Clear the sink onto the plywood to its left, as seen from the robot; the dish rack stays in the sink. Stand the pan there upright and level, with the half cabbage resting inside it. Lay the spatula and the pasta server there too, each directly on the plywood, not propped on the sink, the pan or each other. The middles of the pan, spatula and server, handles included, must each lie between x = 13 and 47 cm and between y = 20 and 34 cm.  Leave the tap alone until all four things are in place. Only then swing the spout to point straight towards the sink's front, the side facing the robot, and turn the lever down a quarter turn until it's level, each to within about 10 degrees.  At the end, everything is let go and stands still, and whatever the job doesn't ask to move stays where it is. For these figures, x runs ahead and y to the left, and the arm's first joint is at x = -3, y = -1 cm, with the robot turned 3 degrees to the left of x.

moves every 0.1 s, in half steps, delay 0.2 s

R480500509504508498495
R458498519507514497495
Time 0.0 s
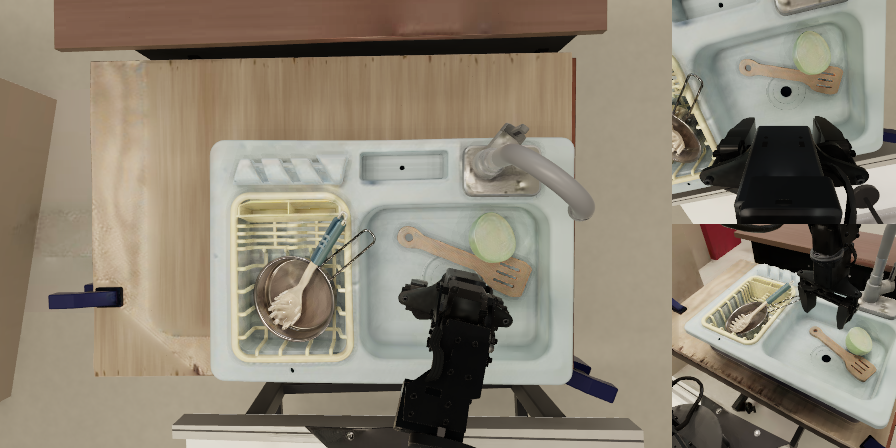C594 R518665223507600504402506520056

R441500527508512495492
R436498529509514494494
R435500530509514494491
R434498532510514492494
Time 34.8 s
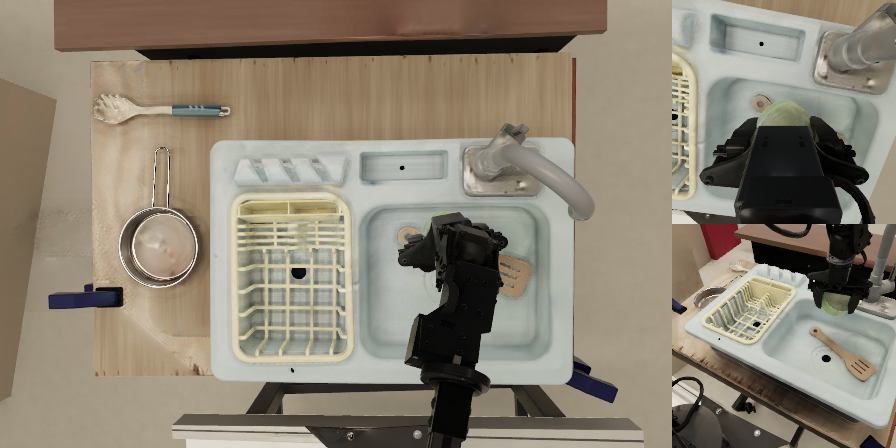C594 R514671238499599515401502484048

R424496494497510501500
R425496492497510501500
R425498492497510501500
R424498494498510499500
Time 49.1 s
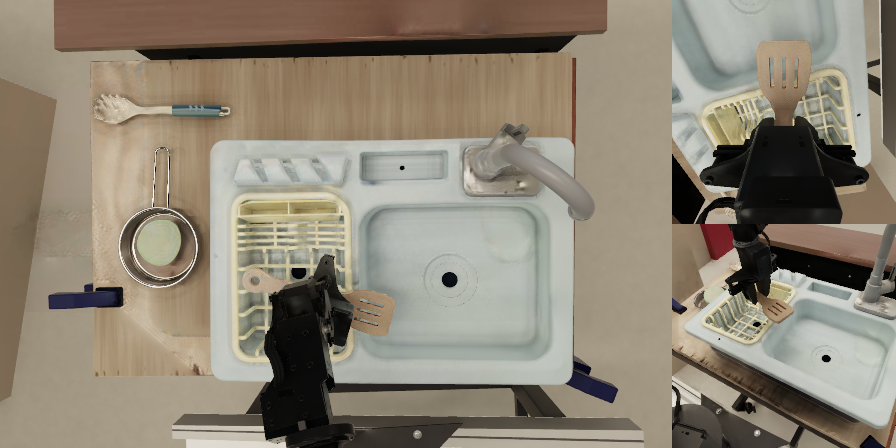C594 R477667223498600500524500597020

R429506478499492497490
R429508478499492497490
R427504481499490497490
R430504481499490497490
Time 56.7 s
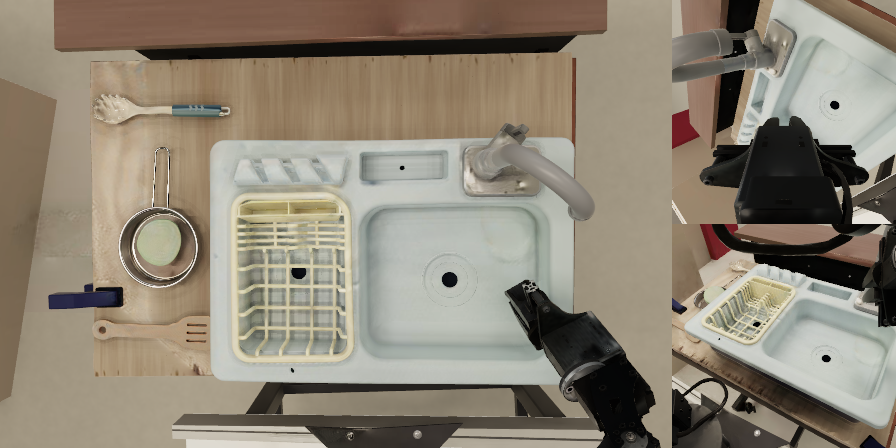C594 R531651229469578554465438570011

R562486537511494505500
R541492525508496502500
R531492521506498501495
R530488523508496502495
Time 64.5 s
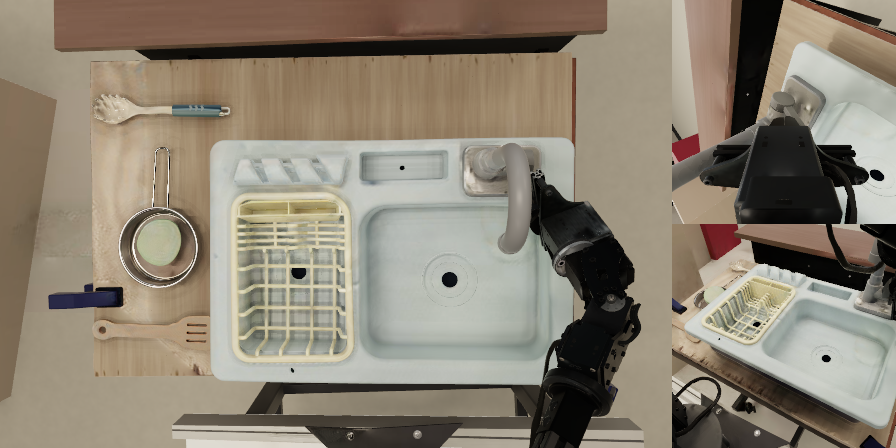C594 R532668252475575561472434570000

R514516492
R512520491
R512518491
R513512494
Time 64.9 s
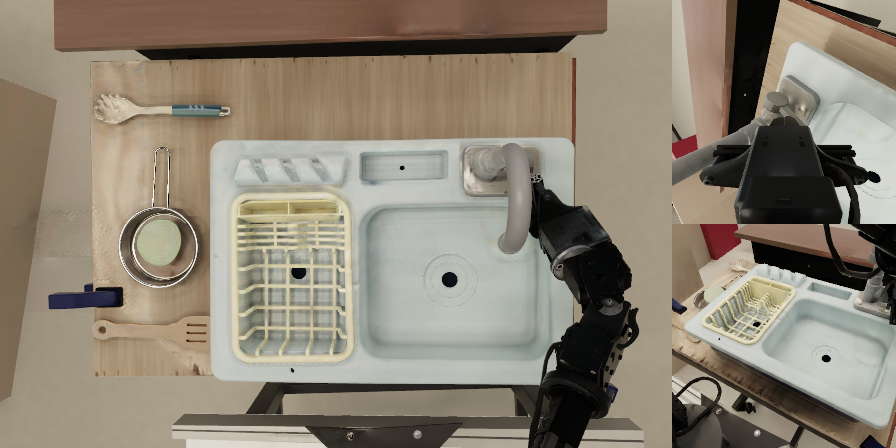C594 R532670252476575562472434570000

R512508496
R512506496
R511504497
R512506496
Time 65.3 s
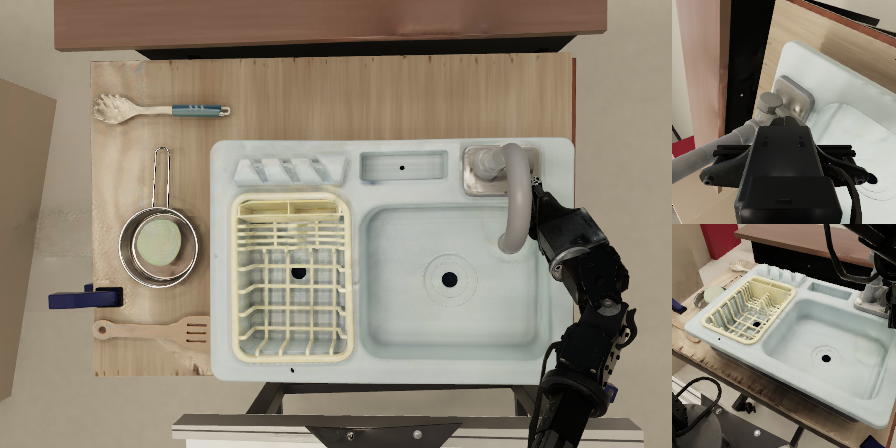C594 R532671251476575561472434570000

R509506496
R507504497
R504504498
R504504498
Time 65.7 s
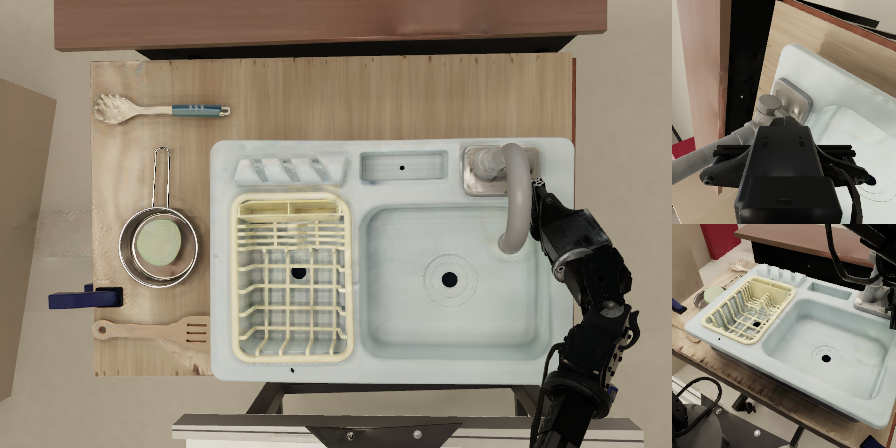C594 R533671251476575562473434570000

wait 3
R511484490
R519466481
R533454476501500498517
R536446480501498498517
R542438486504498498531
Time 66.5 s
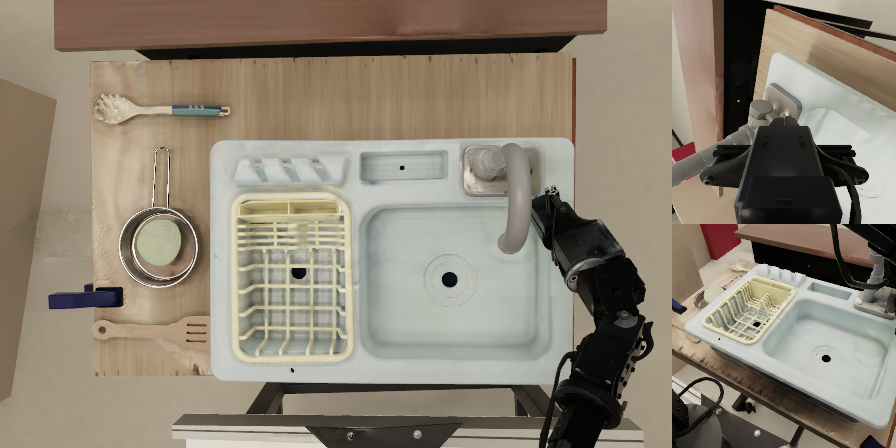C594 R537670247477576560475436572004

R543440487504498498520
R538450488504498498521
R529458492504498498511
R511472497501498498506
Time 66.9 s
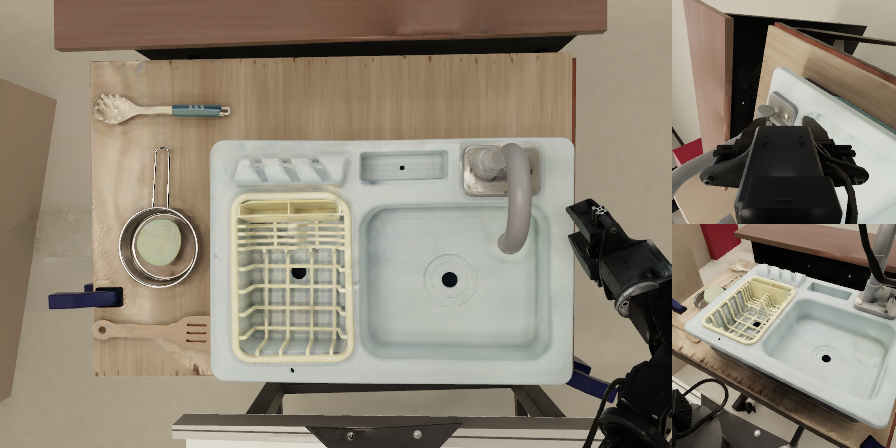C594 R546661244477576561475435572039

R500480500
R493486503
R492486505
R493486503
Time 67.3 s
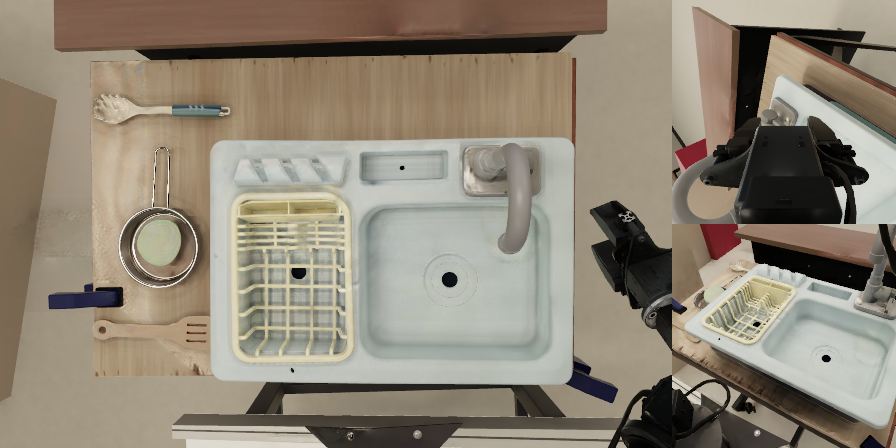C594 R548659243477576561476435572045

R493486503
R495490504
R496492502
R497496501
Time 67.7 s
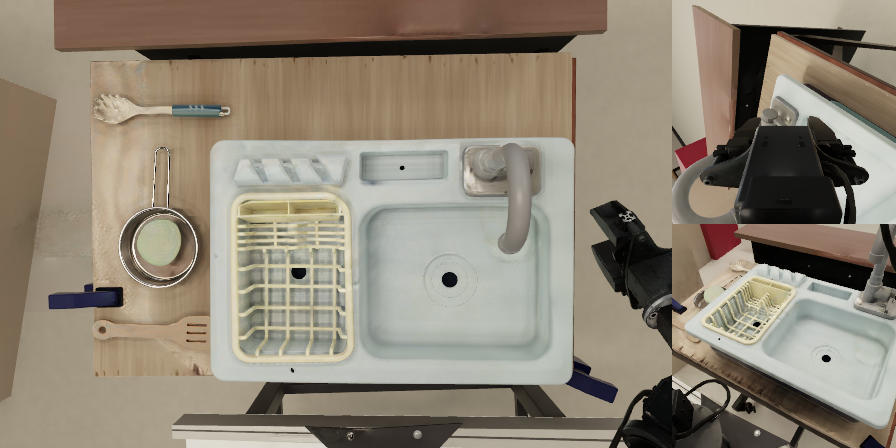C594 R548659243477576561475435572045

hold
hold
hold
hold
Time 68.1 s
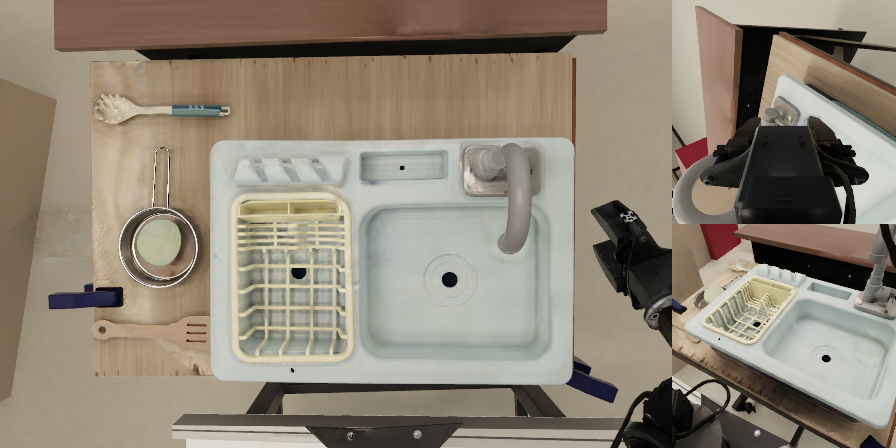C594 R548658243477576561475435571045

hold
hold
hold
hold
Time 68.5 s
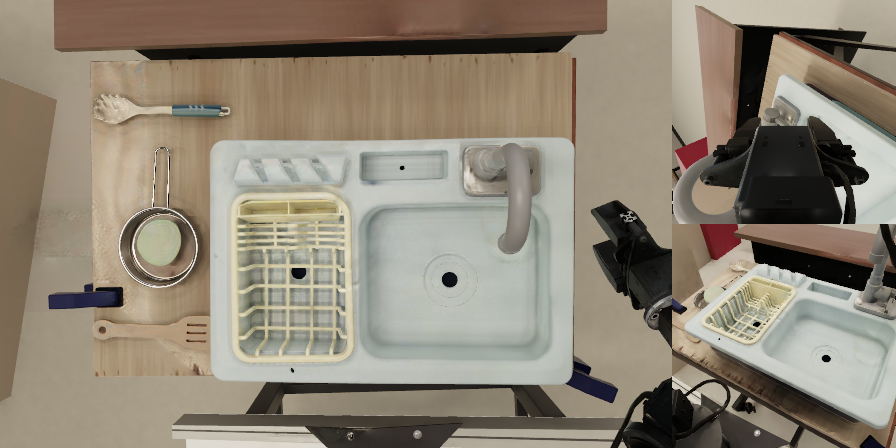C594 R548658243477576561475435571045

hold
hold
hold
hold
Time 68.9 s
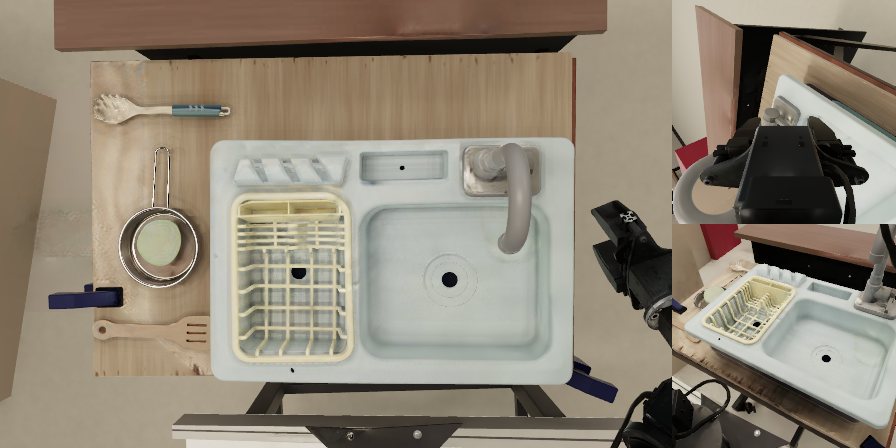C594 R548658243477576561475435571045

hold
hold
hold
hold
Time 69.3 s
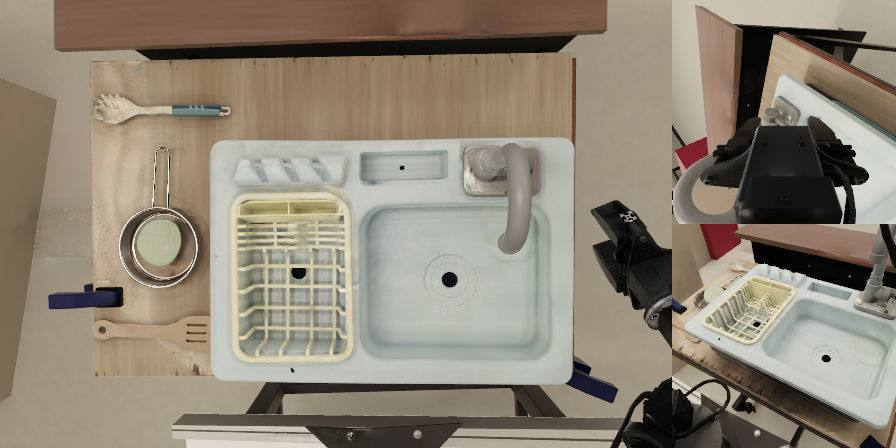C594 R548658243477576561475435571045

done
